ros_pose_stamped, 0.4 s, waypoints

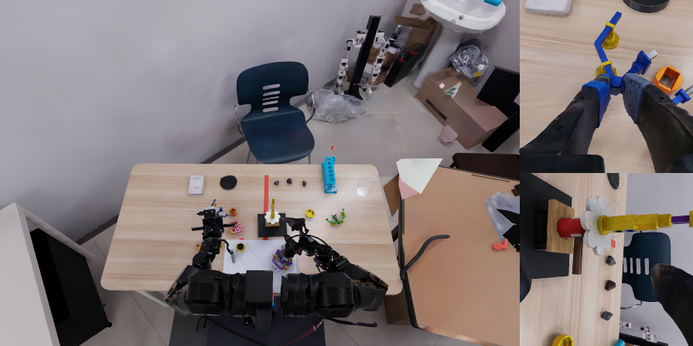R 309 -67 123, 68 64 -37, 44 5 89, 80. L 374 224 99, 86 11 -51, 13 -99 0, 9. Camera -139 9 1249, 53 2 -85, 1 -100 -2
right_pose: {position: {x: 0.3085, y: -0.0665, z: 0.1227}, orientation: {x: 0.429, y: 0.707, z: 0.541, w: 0.151}}
right_gripper: {position: 0.0795}
left_pose: {position: {x: 0.3735, y: 0.2237, z: 0.0985}, orientation: {x: -0.866, y: -0.057, z: -0.496, w: 0.031}}
left_gripper: {position: 0.0091}

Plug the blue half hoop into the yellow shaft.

right_pose: {position: {x: 0.2788, y: -0.0682, z: 0.1257}, orientation: {x: 0.273, y: 0.691, z: 0.663, w: 0.087}}
right_gripper: {position: 0.0803}
left_pose: {position: {x: 0.3611, y: 0.1513, z: 0.1286}, orientation: {x: -0.863, y: 0.085, z: -0.496, w: -0.054}}
left_gripper: {position: 0.0000}
